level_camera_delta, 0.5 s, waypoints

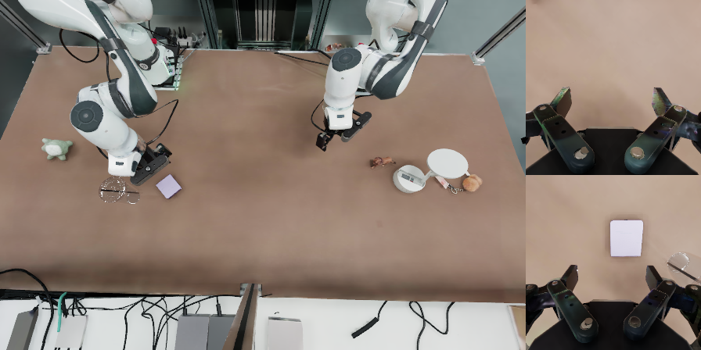R -383 767 280, 0 100 0, -74 0 -67, 85. L 265 763 389, 17 97 -18, -73 1 -68, 85. Camera 933, 1 95 32, 100 -1 0

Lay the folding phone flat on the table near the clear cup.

R500500500500500500500 L500500500500500500500
